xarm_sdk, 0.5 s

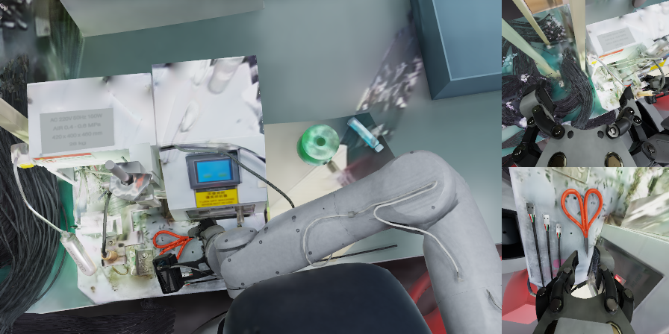R 295 117 43, 27 30 -91, 93 15 33, 26. L 354 454 360, 76 -31 -57, -37 -93 1, 121. Camera 186 39 1286, 19 -3 -98, -16 -99 0
right.set_servo_cartesian([295.0, 117.1, 43.5, 160.3, -14.0, 104.2])
right.set_gripper_position(182)
left.set_servo_cartesian([354.5, 454.0, 359.6, 179.2, -55.3, -20.9])
left.set_gripper_position(850)

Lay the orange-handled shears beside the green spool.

right.set_servo_cartesian([296.3, 120.5, 33.4, 160.6, -14.1, 104.1])
right.set_gripper_position(174)
